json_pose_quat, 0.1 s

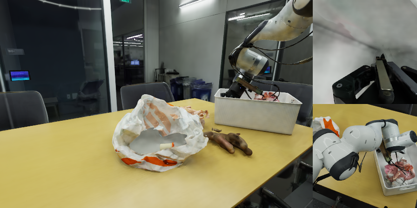R 645 -195 73, 8 54 -84, 50 70 51, 1. Camera 18 554 351, 86 -44 -26, -46 -89 0
{"arm": {"position": [0.645, -0.195, 0.073], "rotation": [0.037, -0.260, -0.922, -0.285], "gripper": 0.001}}

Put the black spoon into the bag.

{"arm": {"position": [0.630, -0.201, 0.164], "rotation": [0.053, -0.272, -0.918, -0.283], "gripper": 0.000}}
